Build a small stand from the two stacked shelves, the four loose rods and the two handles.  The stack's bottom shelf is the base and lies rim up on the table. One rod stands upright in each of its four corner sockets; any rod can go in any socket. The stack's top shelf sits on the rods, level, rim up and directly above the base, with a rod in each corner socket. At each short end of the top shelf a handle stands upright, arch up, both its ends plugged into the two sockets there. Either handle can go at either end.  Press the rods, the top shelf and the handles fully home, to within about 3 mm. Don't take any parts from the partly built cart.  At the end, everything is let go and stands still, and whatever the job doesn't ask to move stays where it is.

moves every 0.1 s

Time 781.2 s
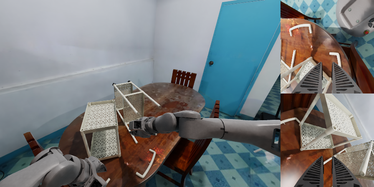C526 R488628379449566555493433574027e604567299 L453653331508591541446539426029e380558247 E500527

R538535476508481464500 L470523517487493510500
R536534480507482463500 L469525514488492508500
R531531484506482463500 L468524515490492507500
R529532488505483464500 L470516515494493506500e503483539
R528534491505484465500e453476534 L475506518497494505500e502487527
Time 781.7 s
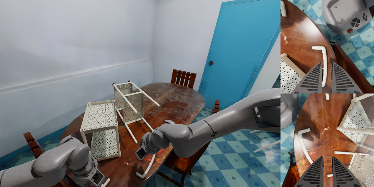C526 R508651366484586549432455557027e596550312 L440668331493598520451514414029e382559265 E500527

R528537489504486468500e449488527 L486499516500496503500
R530543484502488469500 L495497509
R521532489501492478500 L501499502
R510519494501495487500
R504509498501498495500 Le499494504
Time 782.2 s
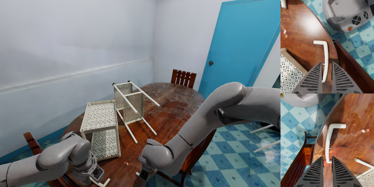C526 R520668360511586550412486544027e577548320 L438668334491598520452513413029e383557268 E500527

R500503499 Le499494504
L499496505
L500498502
hold
hold
